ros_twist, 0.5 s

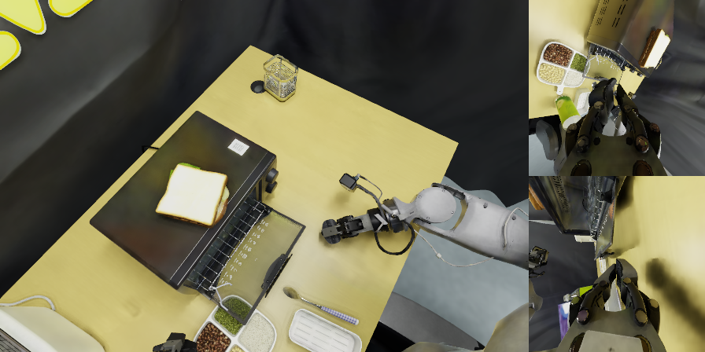R 307 -164 65, 68 63 -38, -12 -42 -90, 0. L 414 170 286, 43 -51 -75, 48 -57 67, 0. Camera 327 67 765, 25 -36 -90, -83 -56 0

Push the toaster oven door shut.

right_twist: {linear: {x: 0.070, y: 0.058, z: -0.048}, angular: {x: 0.23, y: 0.34, z: -0.10}}
right_gripper: {position: 0.000}
left_twist: {linear: {x: 0.000, y: 0.000, z: 0.000}, angular: {x: 0.00, y: 0.00, z: 0.00}}
left_gripper: {position: 0.000}
